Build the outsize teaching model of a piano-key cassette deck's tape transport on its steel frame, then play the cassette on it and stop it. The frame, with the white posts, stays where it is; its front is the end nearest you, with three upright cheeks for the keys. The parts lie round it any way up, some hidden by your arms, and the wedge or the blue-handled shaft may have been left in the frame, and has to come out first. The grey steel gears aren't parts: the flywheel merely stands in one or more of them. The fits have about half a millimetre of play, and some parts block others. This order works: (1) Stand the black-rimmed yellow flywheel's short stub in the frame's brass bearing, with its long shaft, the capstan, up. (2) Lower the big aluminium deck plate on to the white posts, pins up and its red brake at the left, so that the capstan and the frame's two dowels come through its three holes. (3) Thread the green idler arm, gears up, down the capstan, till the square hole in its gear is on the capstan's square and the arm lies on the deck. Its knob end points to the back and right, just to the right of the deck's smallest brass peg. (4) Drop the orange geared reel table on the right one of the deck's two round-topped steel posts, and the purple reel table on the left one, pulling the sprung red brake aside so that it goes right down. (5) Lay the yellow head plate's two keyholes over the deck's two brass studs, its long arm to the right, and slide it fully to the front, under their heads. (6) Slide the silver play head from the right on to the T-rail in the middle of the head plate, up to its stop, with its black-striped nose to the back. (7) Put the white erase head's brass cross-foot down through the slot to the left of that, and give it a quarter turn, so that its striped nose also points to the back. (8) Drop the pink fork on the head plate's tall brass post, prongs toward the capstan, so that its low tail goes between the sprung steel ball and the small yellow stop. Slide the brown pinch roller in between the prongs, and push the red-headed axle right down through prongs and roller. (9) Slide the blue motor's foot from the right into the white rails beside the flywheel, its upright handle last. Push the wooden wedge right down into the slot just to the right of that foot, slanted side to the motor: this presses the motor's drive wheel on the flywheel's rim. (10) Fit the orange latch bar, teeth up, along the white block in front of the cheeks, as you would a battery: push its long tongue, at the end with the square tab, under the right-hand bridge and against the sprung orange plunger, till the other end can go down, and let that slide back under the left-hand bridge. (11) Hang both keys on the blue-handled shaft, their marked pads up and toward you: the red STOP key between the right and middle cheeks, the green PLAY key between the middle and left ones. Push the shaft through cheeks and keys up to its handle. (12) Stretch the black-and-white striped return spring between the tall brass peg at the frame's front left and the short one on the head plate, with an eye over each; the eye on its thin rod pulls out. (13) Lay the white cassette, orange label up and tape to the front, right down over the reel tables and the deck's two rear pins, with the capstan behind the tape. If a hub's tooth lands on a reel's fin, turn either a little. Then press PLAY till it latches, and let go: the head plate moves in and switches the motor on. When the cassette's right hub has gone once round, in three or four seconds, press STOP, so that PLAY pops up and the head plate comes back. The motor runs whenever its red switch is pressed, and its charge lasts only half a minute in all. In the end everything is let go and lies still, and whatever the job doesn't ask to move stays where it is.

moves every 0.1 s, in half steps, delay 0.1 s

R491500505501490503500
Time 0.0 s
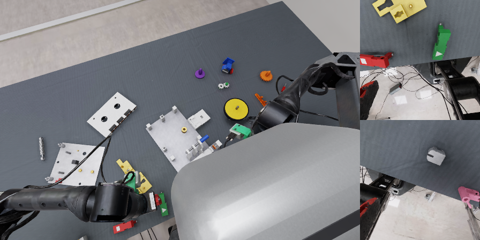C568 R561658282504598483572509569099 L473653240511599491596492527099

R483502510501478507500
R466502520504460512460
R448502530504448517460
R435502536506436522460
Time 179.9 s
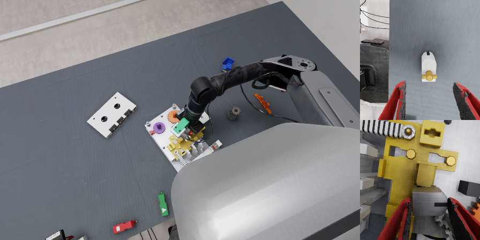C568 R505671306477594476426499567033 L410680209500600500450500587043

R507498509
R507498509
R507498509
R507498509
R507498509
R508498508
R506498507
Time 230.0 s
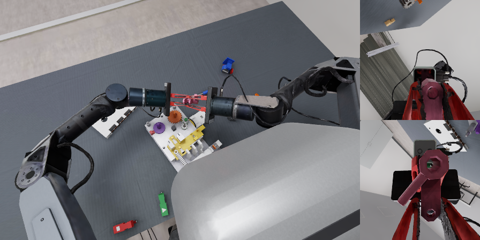C568 R505625319413538532493555417022 L510634324596525509507444583018

hold
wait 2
R513494495
R526488489
R546480484
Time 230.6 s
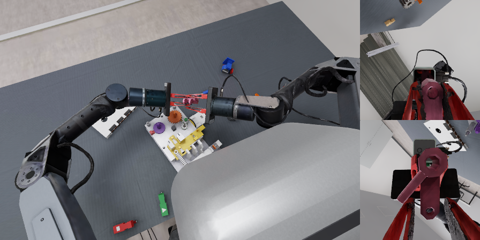C568 R505625318413538532494555417027 L510634324596525509507444583018

R556476485
R557476487
R552478489
R534486497
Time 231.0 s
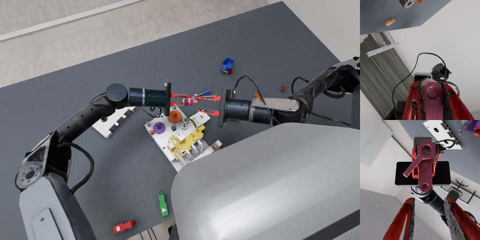C568 R514621314413538532494556417027 L510634324596525509507444583018

R514492502
R504498502
hold
hold
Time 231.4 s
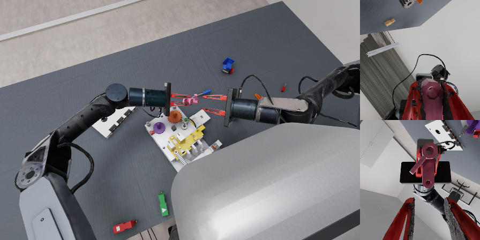C568 R517620315413538533493556418027 L510634324596525509507444583018

R519508506492508499500 L502504496509506504490
R535518515486516496500 L504508495520512508490
R567536532478530491510 L510516491538524514490
R589548546470540488510 L511520489551532519490
R607558555464548487506 L515524489561538521490
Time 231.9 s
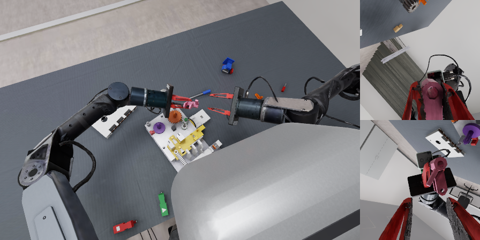C568 R525623318419545539483546413034 L511637322595531503521430569018

R614562559462554488500 L516526487567544521490
R620564561463556489500 L516528487568546520490
R619562563465556490500 L518528488568548520490
R623564564465560490500 L516528487566550519490
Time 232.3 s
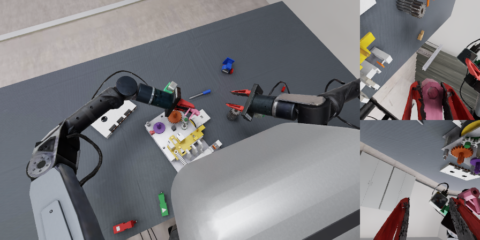C568 R545635328438561549456524414037 L513643319588546492547414519018

R623564564466562492500 L517526485566552519490
R620564561468562493500 L517526485564552518490
R621564559468562493500 L518526484562554517490
R619564556469562496500 L518528484562558517490
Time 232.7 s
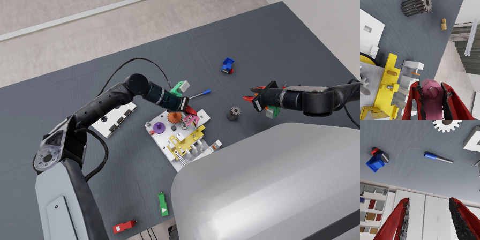C568 R567647339462576553425508434037 L515650318577562488554426461018

R621562557471562497500 L518528484562558517490
R622564555471564497500 L518526482560560517490
R620562555473564497500 L518526482558560516490
R617562553475564498500 L518528484556560517490
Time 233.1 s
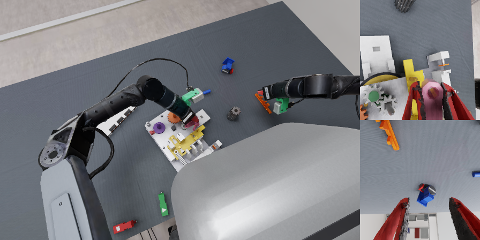C568 R589658350484586548404498471037 L517656315563577490534460415018

R617564551477566499500 L516528483554558516490
R616564550478566500500 L515524485542548513490
R613564551478564500500 L512520486530538510490
R599560548482560501500 L508524492517520507490
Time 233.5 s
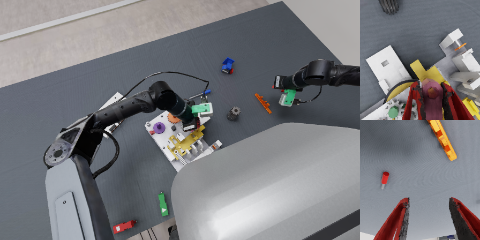C568 R612670361503593536402497518037 L519661313552586497502495400018

R588556543485556500500 L505528493506506502490
R561544530489540500500 L502520494
R541534521491526501500 L502508496
R515520511496512500500
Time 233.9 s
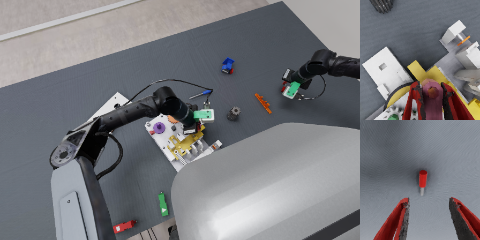C568 R629678368513596525413499550037 L520665312550587498497499400018

R505512504
R496506498
R498506499
R498504499
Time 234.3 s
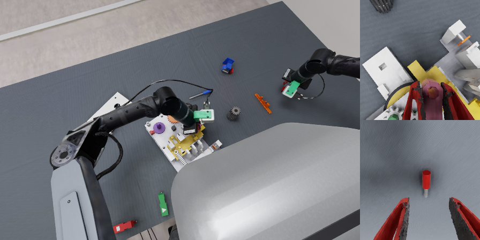C568 R630680369514596523415499553037 L520665312550587498497499400018

R498504499
hold
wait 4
L499500502501502498490
hold
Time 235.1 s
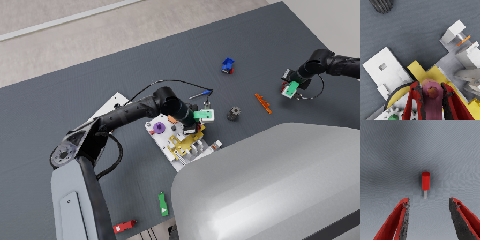C568 R630680369514596523415500553037 L520665312550587498496500400018

hold
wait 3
L502502501
L500504500
L500506500
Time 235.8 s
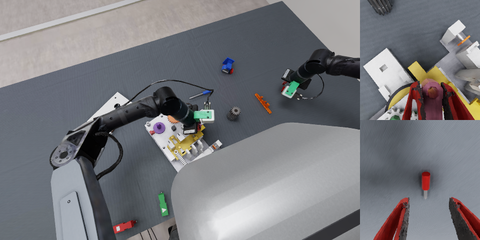C568 R630680369514596523415500553037 L520665312550587498495501400018

L500508500499498497490
L500506500
L497506501
L495506502
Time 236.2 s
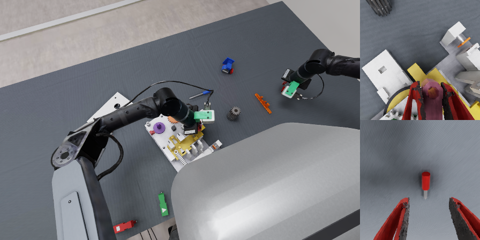C568 R630680369514596523415500553037 L521666311551586498495500400018

L495508502
L497508501
L497508501
L496510498
L498512499
L498514499
L496516498
L496518498
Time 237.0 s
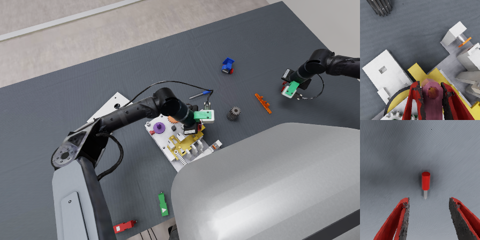C568 R630680369514596523415500553037 L521666312552586498495500400018

L500500500
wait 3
L493498501
L491494501501498503490
L494496500
L495496502
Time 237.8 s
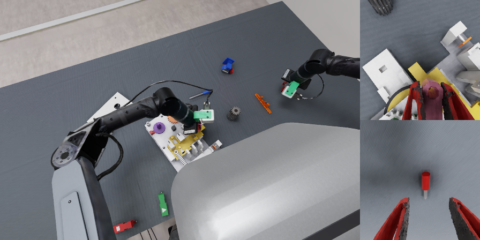C568 R630680369514596523415500553037 L521666312551586498496500400018

L496498500
hold
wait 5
L500500500499502502490
L501498498
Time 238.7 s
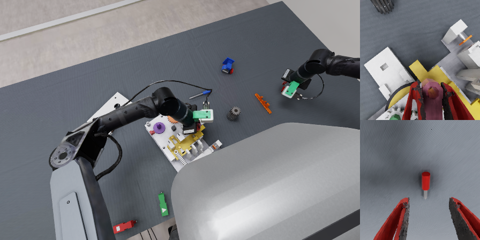C568 R630680369514596523415500553037 L520666312551586499497500400018

hold
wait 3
L505500498
L508500497499502497490
L505500498
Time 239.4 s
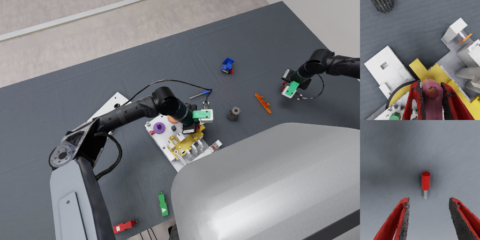C568 R630680369514596523415500553037 L520665312550586498496500400018

hold
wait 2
L502502501
L502504501
L503506499
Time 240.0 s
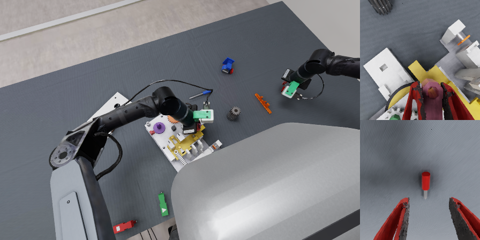C568 R630680369514596523415500553037 L520665312551586498495500400018

L503506499
L500506500
L499506502
L500506500
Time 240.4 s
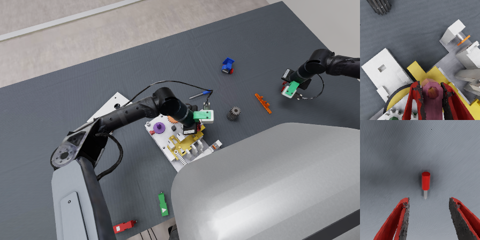C568 R630680369514596523415500553037 L520666311551586497495500400018

L500506500
L502506501
L500506500
L500506500
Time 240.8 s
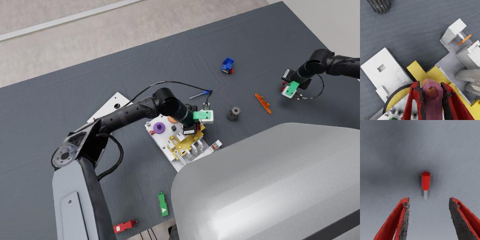C568 R630680369514596523415500553037 L520667312551586497495500400018

L501506498
L501508498
L501508498
L501508498
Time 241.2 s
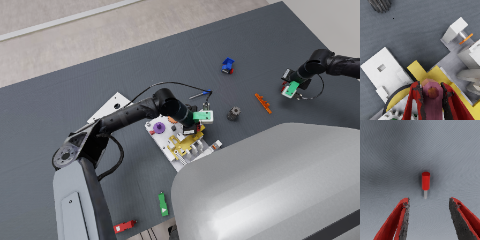C568 R630680369514596523415500553037 L520668312551586498495500400018

L500508500
L501508498
L501508498
L501506498
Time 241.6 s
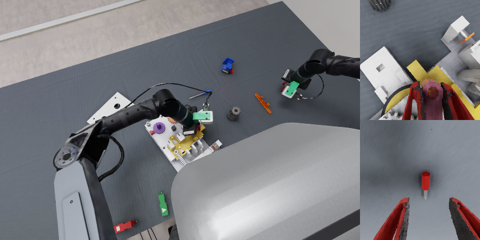C568 R630680369514596523415500553037 L520669312551586497495500400018

L501506498
L503508499
L501508498
L501506498
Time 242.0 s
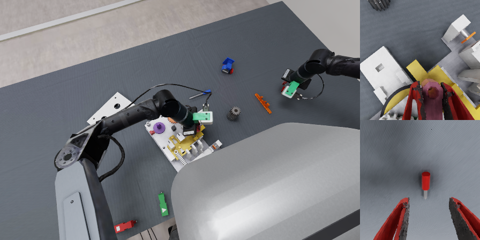C568 R630680369514596523415500553037 L520670312551586497495500400018

L501506498
L501508498
L501508498
L501506498
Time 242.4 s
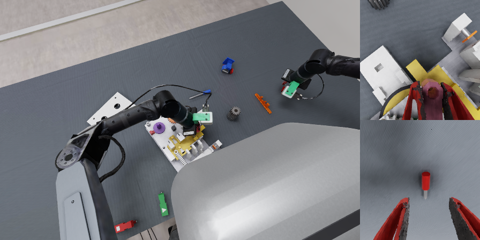C568 R630680369514596523415500553037 L520671312551586497495500400018

L501508498
L501508498
L501508498
L501508498
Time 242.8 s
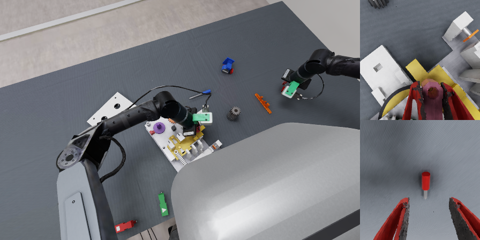C568 R630680369514596523415500553037 L520671312551586497495500400018

L501508498
L501506498
L501504498
L503504499
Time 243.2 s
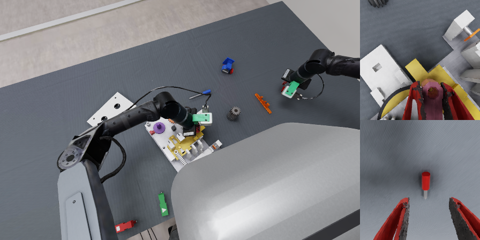C568 R630680369514596523415500553037 L520672312551586497495500400018

L503504499
hold
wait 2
L501500498500498500514
L500500500500498500514
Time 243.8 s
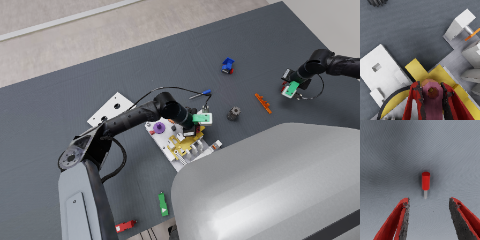C568 R630680369514596523415500553037 L520673312551586498495500400019

L500500500500498500511
hold
hold
hold
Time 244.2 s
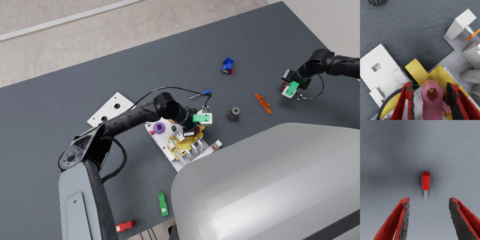C568 R630680369514596523415500553037 L520673312551586498496500400030

hold
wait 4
L491486501
L485472500
L476458501
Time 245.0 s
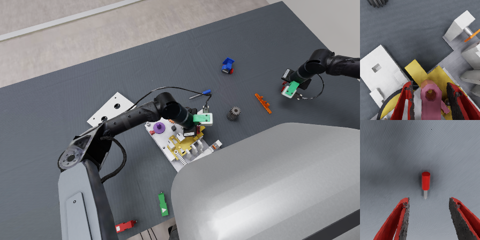C568 R630680369514596523415500553037 L520672312551586498496500400030

L468454500
L472458473499494502500
L480464450499488502500
L485478411500484500521
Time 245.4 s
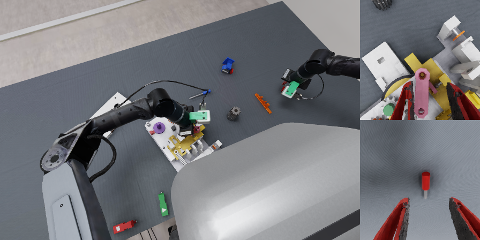C568 R630680369514596523415500553037 L517663308551586499499499400030

L483490389500478500521
L480498370500478500511
L480502366500478500500
L483512365500478500500
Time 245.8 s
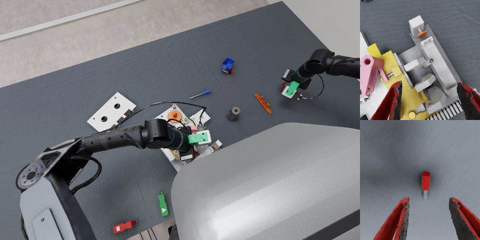C568 R630680369514596523415500553037 L515660287550586508516500401051

L484522368500478500500
L488538378498480499500
L490546390497482501500
L491566412496484500500
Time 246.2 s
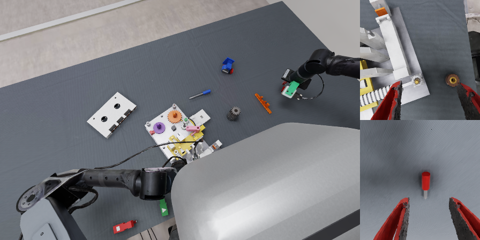C568 R630680369514596523415500553037 L513665263548586516531501405051

L495580429496488498500
L492574451497490501500
L490558466497494503500
L493530486
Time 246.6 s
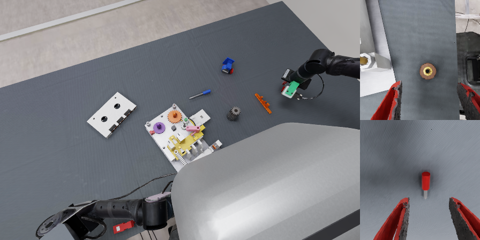C568 R630680369514596523415500553037 L513678250548585519538499408051

L493514495
L496504500
L495504502
L495504502
L496504500
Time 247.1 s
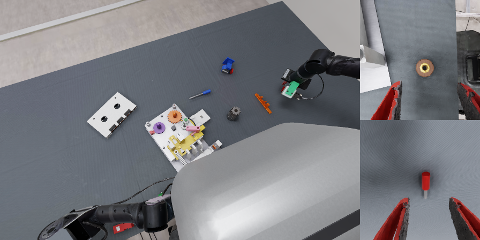C568 R630680369514596523415500553037 L513680249548586519539499408051

hold
hold
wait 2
L505514504500500500493
L510528508500500500492
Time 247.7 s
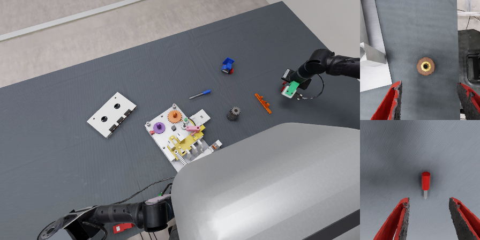C568 R630680369514596523415500553037 L512681249547586519539500408049

L518536508500500500495
L525538508
L528532505
L524526504
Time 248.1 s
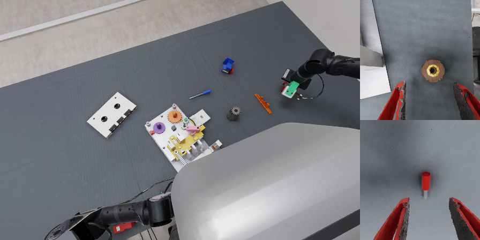C568 R630680369514596523415500553037 L513689251545587520539500408043

L521518502
L518512503
L514504502
L511500500
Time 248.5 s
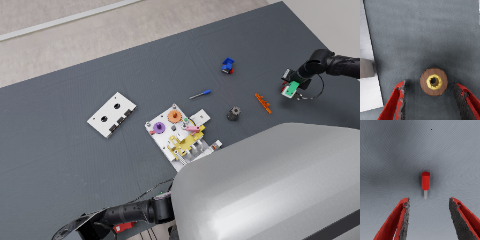C568 R630680369514596523415500553037 L516692252545587519539500408043

L509498499499500497460
L509498499499500497460
L508496501501500498471
L508496501501500498475
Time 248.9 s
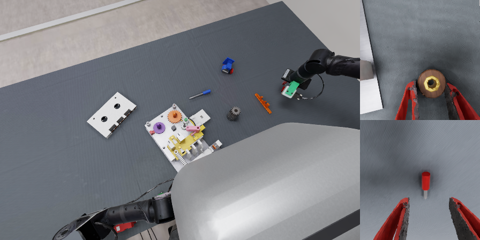C568 R630680369514596523415500553037 L516693252546587519539500408025

L506498500501500498475
L503498499500500500475
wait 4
L499480502
L500462504
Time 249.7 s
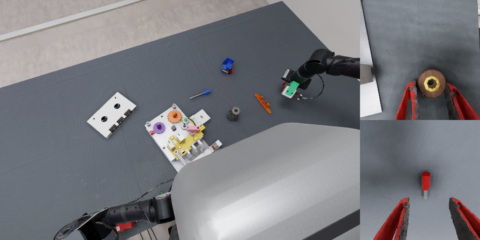C568 R630680369514596523415500553037 L516692252545587519540500408025

L500424522503496499490
L499400534503490499490
L497390549504490500490
L498394551504490500490
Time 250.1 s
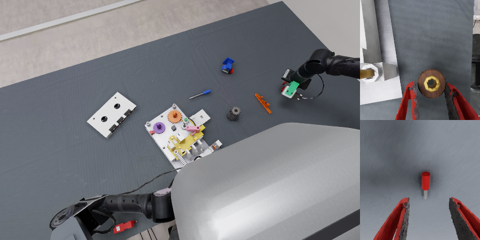C568 R630680369514596523415500553037 L516678257544587522546499411025

L494420578506482502490
L491442600506474502490
L486464622502464501490
L482474636502460501490
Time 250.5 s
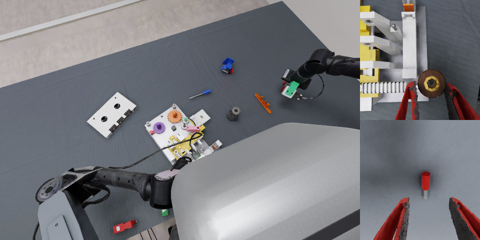C568 R630680369514596523415500553037 L514663272540587530560500420025

L481492639503458503490
L485504635501460503490
L492522603500470500490
L494530578502478501490
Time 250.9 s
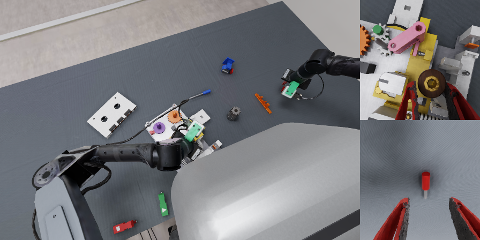C568 R630680369514596523415500553037 L510663299529587540580501440025

L497536538500488500490
L502538512
L502536501
L500534500
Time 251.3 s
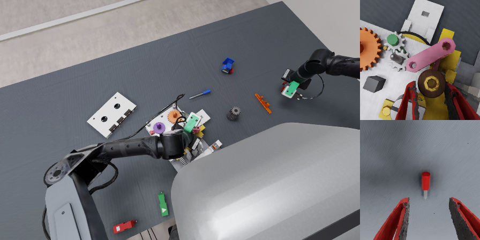C568 R630680369514596523415500553037 L510669306526587542585501447025

L498518499
L498506499
hold
L497500503
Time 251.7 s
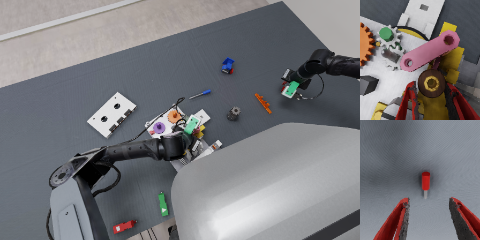C568 R630680369514596523415500553037 L510673305526587542585500447025

L497500503
hold
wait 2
L496500505
L493500506498498499490
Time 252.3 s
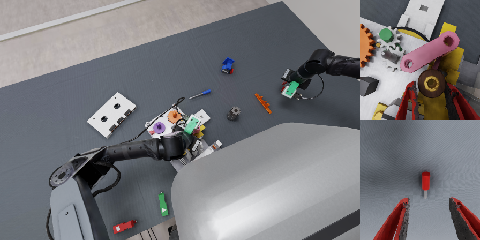C568 R630680369514596523415500553037 L510673305526587542584500446025

L488500508
L484500508
L484502508
L483502510
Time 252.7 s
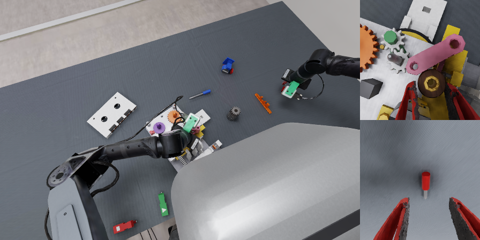C568 R630680369514596523415500553037 L509672307527587541584499446025

L485500515
L488500519
L495500511
L499500502
